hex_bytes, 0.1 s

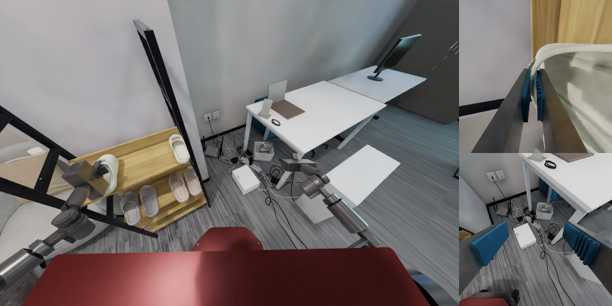R 357 631 476, -1 64 77, 100 0 1, 74. L -629 514 356, -43 28 86, 13 96 -25, 6. Base. Camera 1002, 0 77 64, 100 0 0

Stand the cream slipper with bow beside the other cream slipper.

8008008008008008000008287F5804800800800FFF800800800
